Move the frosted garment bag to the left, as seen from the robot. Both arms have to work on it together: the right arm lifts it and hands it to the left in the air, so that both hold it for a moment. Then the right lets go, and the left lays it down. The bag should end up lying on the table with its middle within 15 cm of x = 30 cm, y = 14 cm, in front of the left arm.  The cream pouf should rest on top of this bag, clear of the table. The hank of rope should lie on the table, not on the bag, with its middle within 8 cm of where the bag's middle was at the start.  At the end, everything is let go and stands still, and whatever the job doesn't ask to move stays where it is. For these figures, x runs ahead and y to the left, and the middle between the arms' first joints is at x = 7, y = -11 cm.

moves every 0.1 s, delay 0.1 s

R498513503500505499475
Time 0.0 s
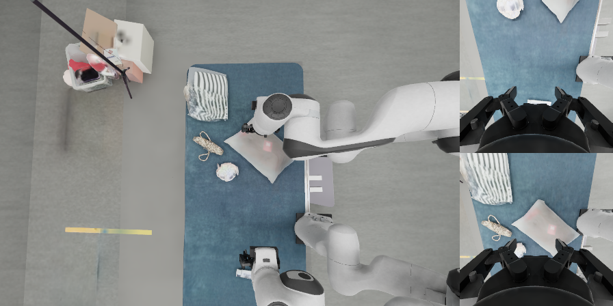C586 R532698288500600499600500499085e649612285 L529695163499600497600501498085e648613161

R495525506499511498475
R493540509499516496475
R491551511498519494490
R491549509498517494500
R489550508497518494500
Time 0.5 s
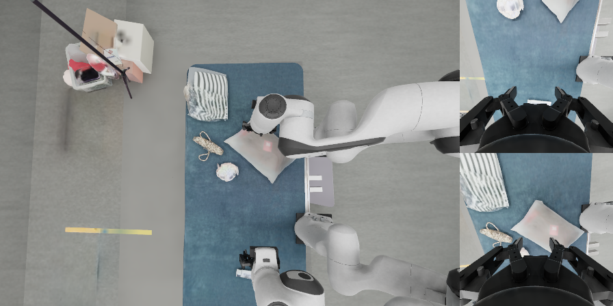C586 R531707291502600499598497483060e644610285 L529695163499600497600501498085e648613161

R488550507497519494500
R489545506497517495500
R490547506497518495500
R490549506497519495500
R491544506497518495500
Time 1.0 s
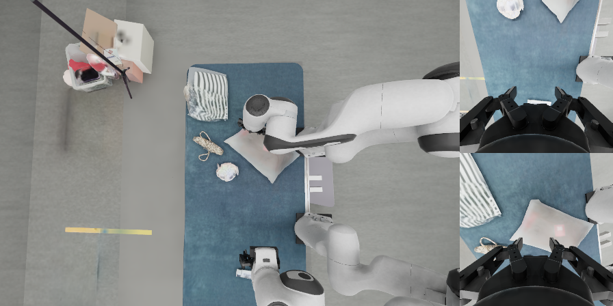C586 R527723294507600496592492462060e629606285 L529695163499600497600501498085e648613161

R492545506497517495500
R492542506497516495500
R491539505498515496500
R491534505498513496500
R491528504498512497500
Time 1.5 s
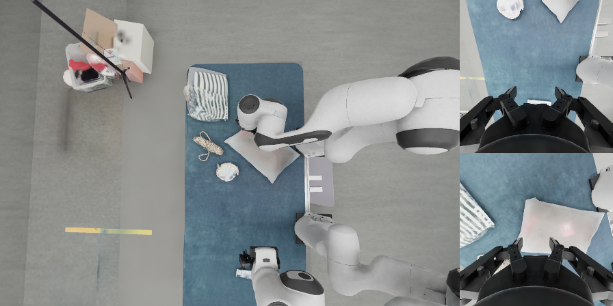C586 R526736296510599492583487446060e615605286 L529695163499600497600501498085e648613161

R491523503498510497500
R492519502498509498500
R493517502498507498500
R493516502498507498500
R494516502499506498500
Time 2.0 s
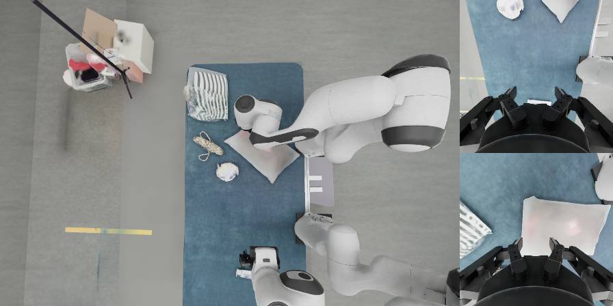C586 R524742297512599490578485440060e608605287 L529695163499600497600501498085e648613161

R494516503499506498500
R494515502499506499500
R495512502498505499500
R495510501498504499500
R496507501499503499500
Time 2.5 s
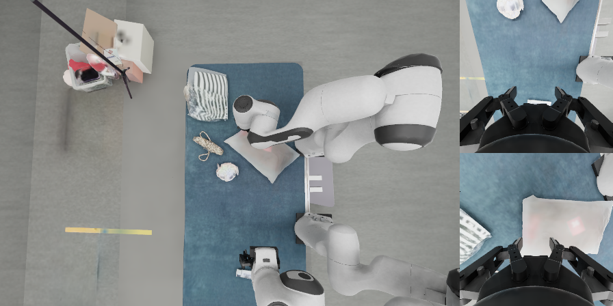C586 R524744298513599490576484437060e604605288 L529695163499600497600501498085e648613161

R496506501
R496506501
R496506501
R497506501
R497505501
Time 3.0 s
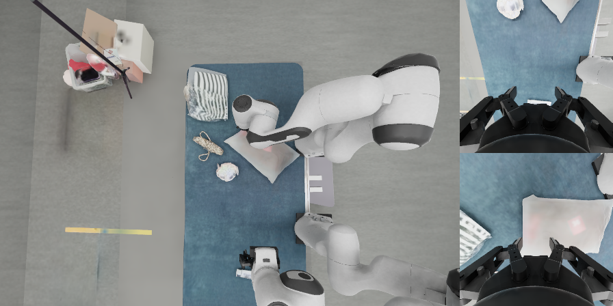C586 R523745298513599489575483436060e603606288 L529695163499600497600501498085e648613161

R498503500
hold
hold
hold
R501498499
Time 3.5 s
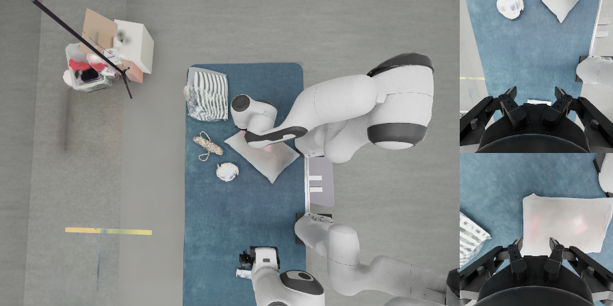C586 R522746298513599489574483435060e600606289 L529695163499600497600501498085e648613161

R501498499
R501498499
R501498499
R501498499
R501498499
R501498499
R501498499
R501498499
R501498499
R501498499
R501498499
R501498499
R503510497
R505520496
R506528495
R505528495
R503529495
R501528496
R500527497
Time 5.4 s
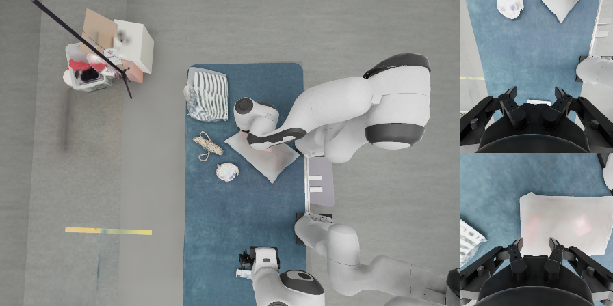C586 R524752297512599489574484434060e598606289 L529695163499600497600501498085e648613161

R500525497
R500523497
R500522497
R500522497
R500522497
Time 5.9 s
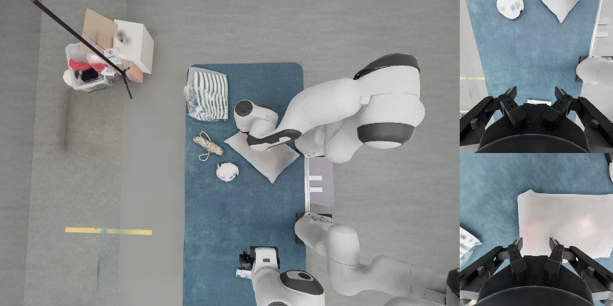C586 R525756296512599489573484434060e594607289 L529695163499600497600501498085e648613161

R500519498499497499500
R500517498499497499500
R499514499499497499466
R499512499499497499466
R499512499499497499466
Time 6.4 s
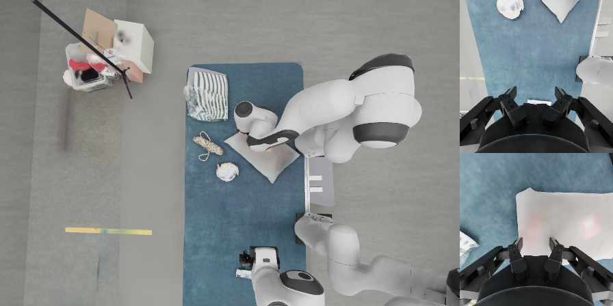C586 R525758296512599489573484433045e592608290 L529695163499600497600501498085e648613161

R500512499499497499481
R499511499499498499491
R499510499499498499491
R499510499499498499491
R500510499
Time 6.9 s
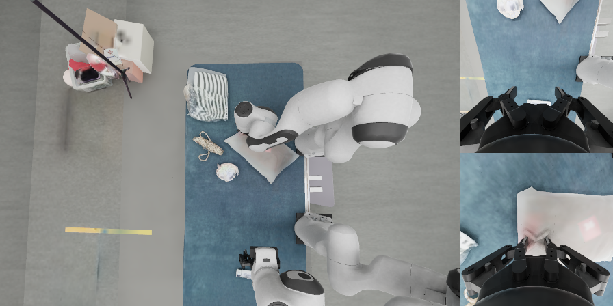C586 R525758296512599489574484434035e592608290 L529695163499600497600501498085e648613161

R500510500
R500510500
R500510500
R500510500
R500510500
R500510500
R500510500
R500510500
R500510500
R500510500
R500510500
R500495500
R500480500
R500479500
R501465499501497500490
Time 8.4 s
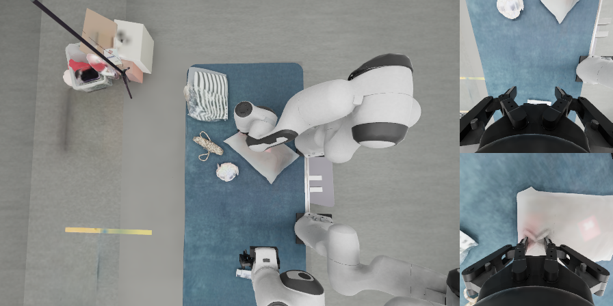C586 R525757296512598488574483435035e594608289 L529695163499600497600501498085e648613161

R503453499501496501490
R504448500502495502490
R506442500503493503490
R508439500504491505490
R511439500505490505490
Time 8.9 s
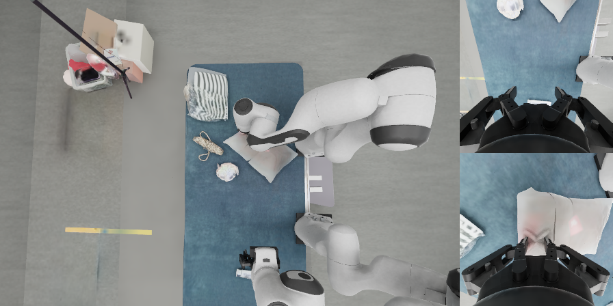C586 R524744294512599488577483439035e605606287 L529695163499600497600501498085e648613161

R512450500505491505490
R515451501505491505490
R516451501505490505490
R517447501505490505490
R515454502505491504490
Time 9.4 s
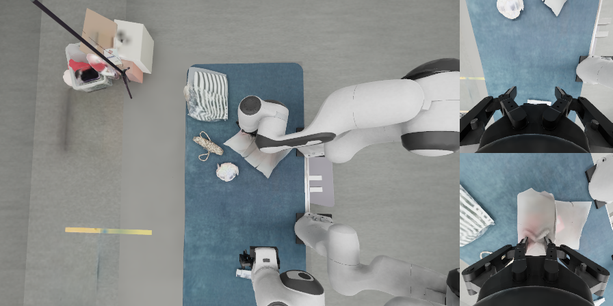C586 R526728292507599491584489446035e623605285 L529695163499600497600501498085e648613161

R515452503506491505490
R515450503506491505490
R515446503506490505490
R514453503506491504490
R512450503506491505490
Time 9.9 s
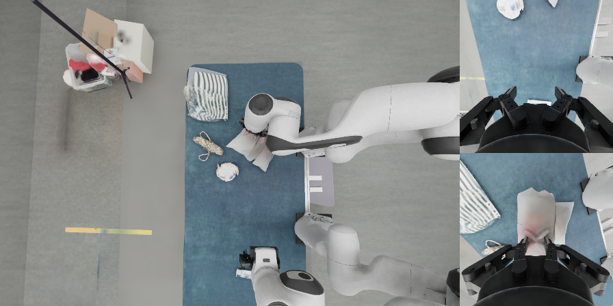C586 R528713290503600494589495455035e638608283 L529695163499600497600501498085e648613161

R512448503506490506490
R512444502506490506490
R512451503506492505490
R512450502506491506490
R513449501506489507490
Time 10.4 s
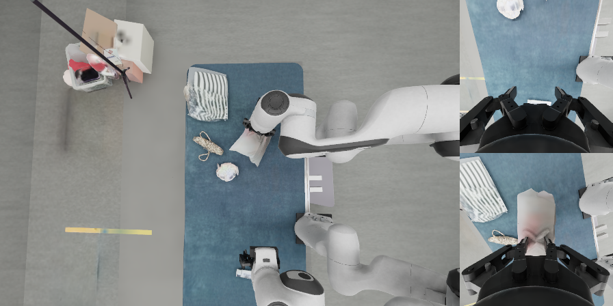C586 R530698288497600496594501465035e650613282 L529695163499600497600501498085e648613161

R513445500506487508490
R513452502506490506490
R514450501506489507490 L502493504501497498490
R514450500506488508490 L503486508502495496490
R514446498506486509490 L505480513503492494491
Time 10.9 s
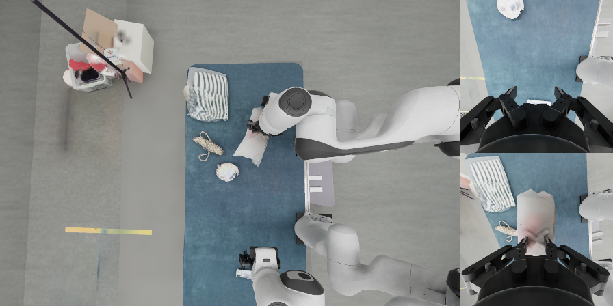C586 R532683284490599498597510480035e659618284 L529694163500600497600500500075e648613161

R513456501505490508490 L504483513503493495500
R517453495504487509490 L506474521505490491500
R520451490504484511490 L508466527508486488500
R524454482503481513490 L508459531509483486500
R527458476502481514490 L505457532509483485500
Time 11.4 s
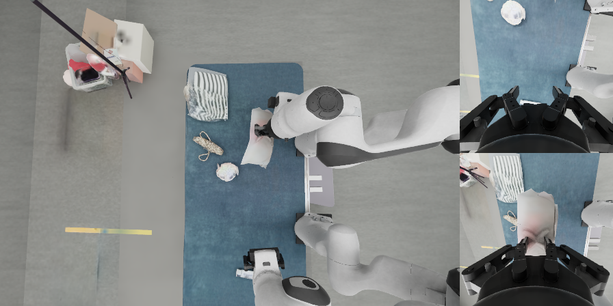C586 R535669278479598497598521500035e667623287 L533684169508600504599491513074e647613162

R527469479501485512490 L502466526507486487500
R529478476500485511490 L501468526507486486500
R530485472499484511490 L502467526507485486500
R527490475499486510490 L502471524506487487500
R528491472498485511490 L502467524507487487500
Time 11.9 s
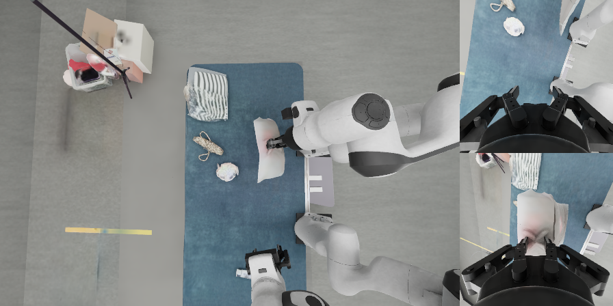C586 R542661266469595490592532520035e675632295 L536670178520597515593477530074e642610162

R528491469498484513490 L503464525507486486500
R524491474498486513490 L503468522507487487500
R524491471497485513490 L503466523507486487500
R525492469496484514490 L503464525507485487500
R522492474496486512490 L503468522506487488500
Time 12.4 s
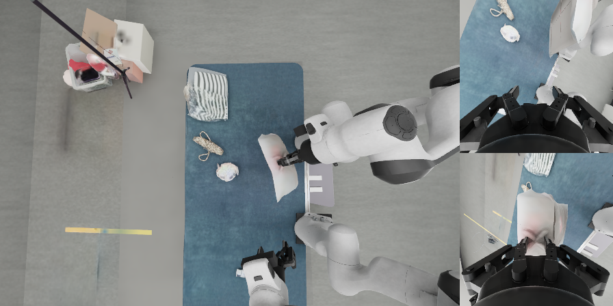C586 R550659253463590479582543538035e680641304 L539658186529592526583462542074e637609162

R523493472496486512490 L503465523506487487500
R524494469495485513490 L504463525507486486500
R521494474495487512490 L502468522507487487500
R522495472494485512490 L503472524507487487500
R523495470493484512490 L505476526507486487500
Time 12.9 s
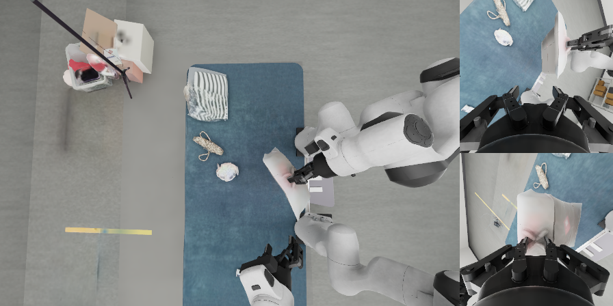C586 R558658239460585466569553550035e681648314 L541646194534586538569449552074e634608163

R520495474493486511490 L506481523506488488500
R520496474493487511490 L508489524506488488500
R519496476493487510490 L509496523506488488500
R518495478494488510490 L511500523506489489500
R515495483494490509490 L511504520505491490500
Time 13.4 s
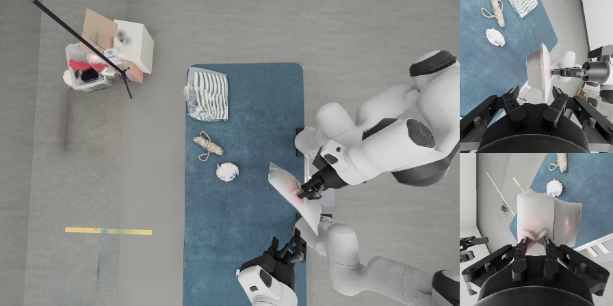C586 R565658227461578452553562557035e679652324 L544641202538578549554438557074e634607163

R512494487495492508490 L512507517504492492500
R510494491496494507490 L512509514504493494500
R508494494496496506490 L511509513504493496500
R507494495496496506490 L511508511503493497500
R507494496496497506490 L510508511503494498500
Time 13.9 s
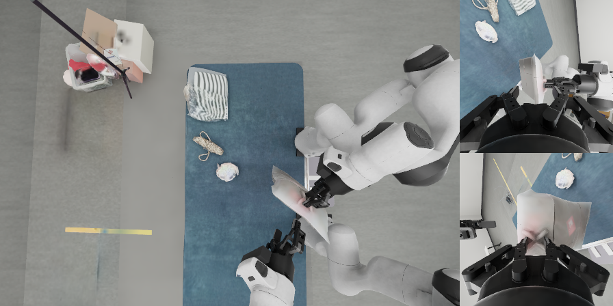C586 R568658221463575445546566559035e677653329 L546644207541573554545432558074e634608164

R507494496497497506490 L510507511503494498500
R507494496497497506490 L509507511503494498500
R506493498497497506490 L508507510502494499500
R505493500497498505490 L507505507502495499500
R503493502497499504490 L506503506502496500500
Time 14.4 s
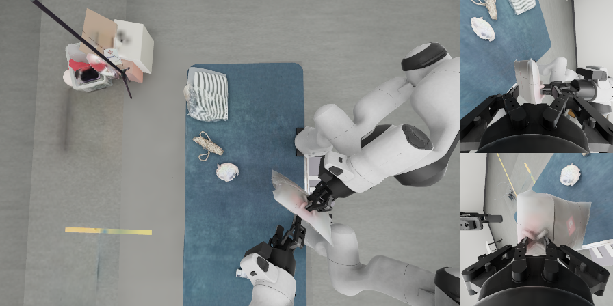C586 R570658219463573443542568560035e676654331 L548646209541572556541430559074e637608164

R503493504497500504490 L505502505502496500500
R502493504498500504490 L504501504502497500500
R502494505498500504490 L504501504502497500500
R502494505498501504490 L503501504502497500500
R502497504498501503490 L503501504501497500500
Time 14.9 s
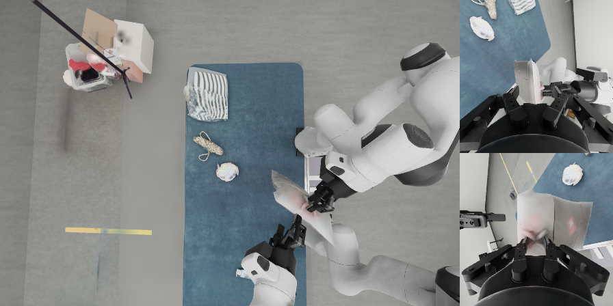C586 R570657219462572441540570560035e676655331 L548646209541571558540429558074e638609165

R501499503 L503501502
L502500501
hold
R499500498
R499500498
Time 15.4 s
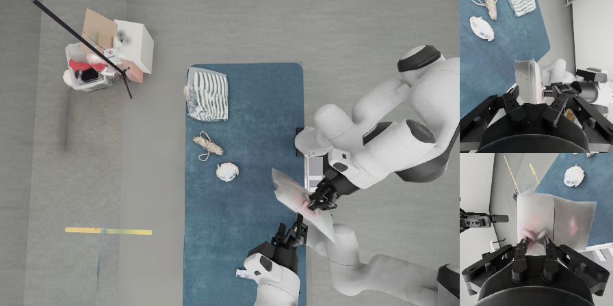C586 R570657220460570440538572558035e677659332 L549646210539571559539429559074e640610166

R499499498
R499499498
R499499498
R499499498
R499499498
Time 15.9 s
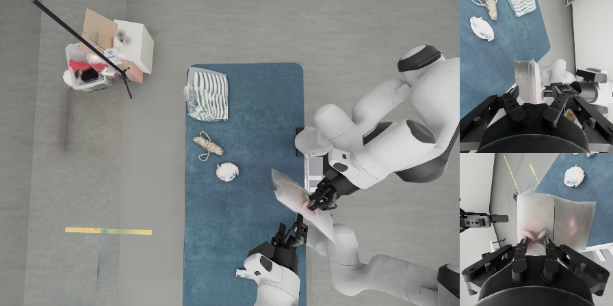C586 R570657220460570440538572558035e677659332 L549646210539571559539429559074e640610166

R499499498
R499499498
R499499498
R499499498
R499499498
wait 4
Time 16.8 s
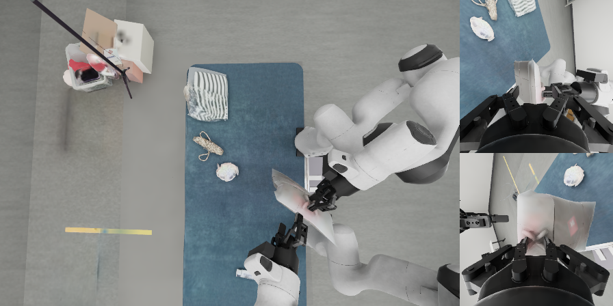C586 R570656219461570441539571558035e676657332 L549646210539571559539429559074e640610166

hold
hold
hold
L506507509
L512515517499501501500
L512515517
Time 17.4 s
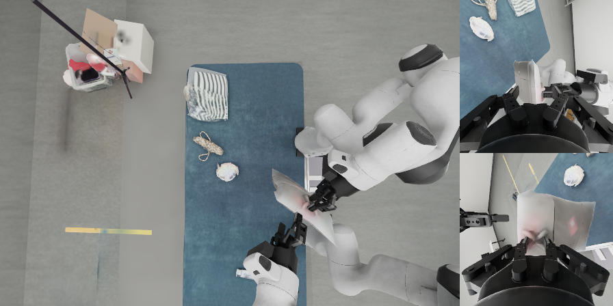C586 R570656219461570441539571558034e676657332 L549647211540571559539429559074e639609166

L515520519
L517521517
L518521515
L518517511500498502500
L517515509500498503500
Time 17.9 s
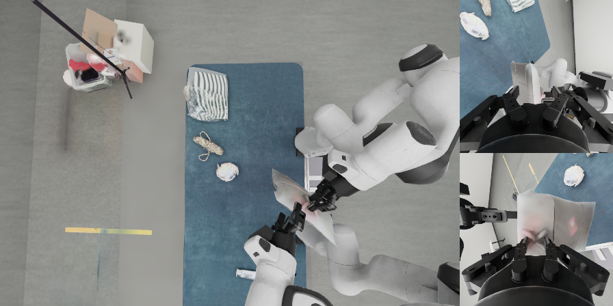C586 R570656219461570441539571558034e676657332 L551653218542570557539429558074e640610167

L516513507500497503500
L515513507499498503500
L515513507499498503500
L515512507499498503500
L514512506499498503500
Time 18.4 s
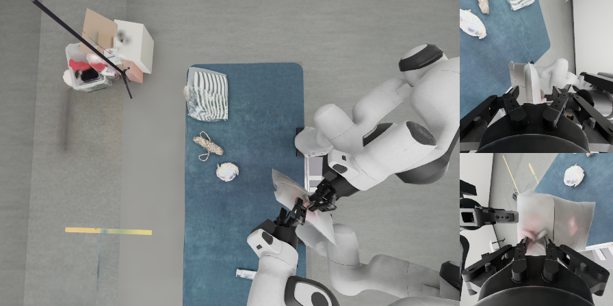C586 R570656219461570441539571558034e676657332 L553656220542570558539429558074e643611167

L514512506500498503500
L513510504500498503500
L512508502500498503500
L510506501499498503460
L510505500499498503460
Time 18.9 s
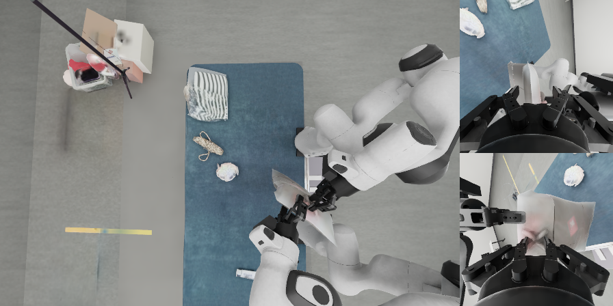C586 R570656219461570441539571558034e676657332 L554658222541570558539429558072e644611167

L509505500499498503460
L509505500499498502460
L512504500499499502460
L511503500499500501469
L511502500500501500472
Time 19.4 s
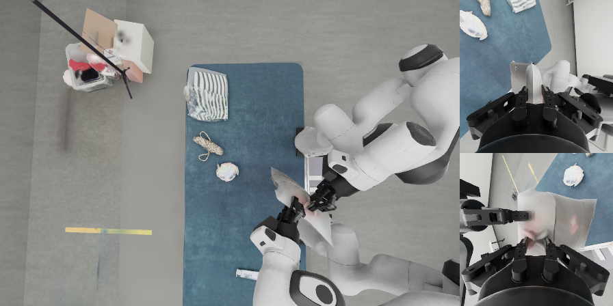C586 R571657219461571441539570559034e676657332 L554658222538572559540430560028e646612167

R498498502 L509502500500501499472
R497498503 L507502501500502498472
R496498503 L506502501
R496497503 L506502501
R496498503 L506502501
R496498503 L506502501
R496498503 L506502501
R496498503 L506502501
R496498503 L506502501
R496498503 L506502501
R496498503 L506502501
R496498503 L506502501
R496498503 L506502501
R496498503 L506502501
R496498503499501501526 L506502501
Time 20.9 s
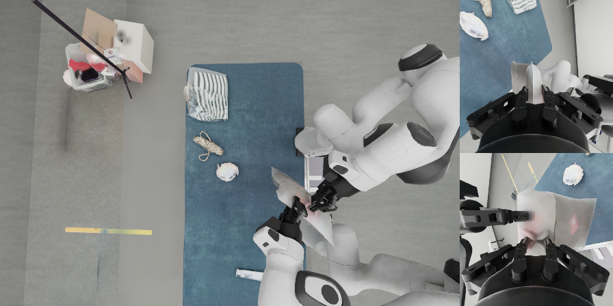C586 R571657219462571441539570559034e676657332 L555658222537572559540431560028e648613167

R496498503499501501526 L506502501
R496498503499501501526 L506502500
R496499503500501501517 L506501500
R497504503501500499505 L502497499
R498506503 L497494498
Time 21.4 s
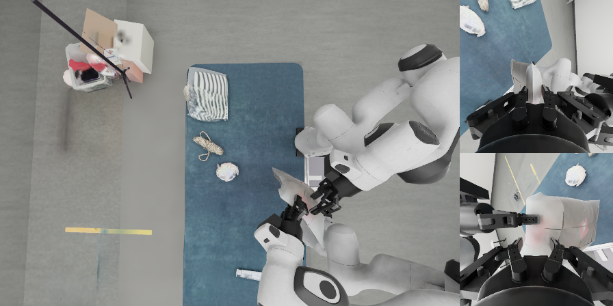C586 R570655219460569440538572558060e676658332 L558661222540571558539430559028e649613167

R499506502 L495493498
R500506502 L494494498
R501506501 L495494497
R500504501 L495496497
R500503501 L496497497
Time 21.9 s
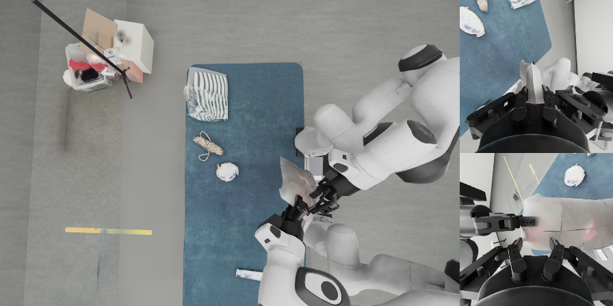C586 R570656219460570440539572557060e677658332 L558660222539571558540430559028e649613167

R501503500 L496497497
R506493509 L496513497
R511484518 L496528497502500499490
R511482519 L497530498
R504480526500500500515 L498543500
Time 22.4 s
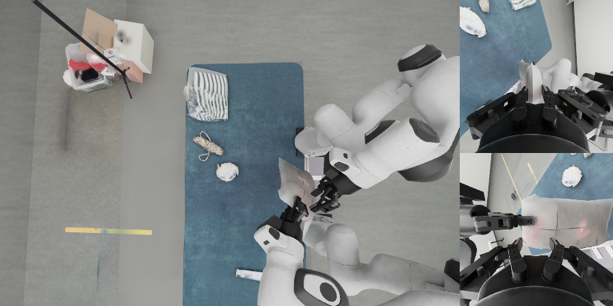C586 R572655223463572442540569560060e677659332 L557662221539571559539430559028e649613167

R497482532501500499515 L499551502502501498490
R492485538502499498514 L499557503503501498490
R492487531 L500549504502501498490
R485494528502499498500 L497548501503501497490
R479502527503499497500 L493546497504501497490
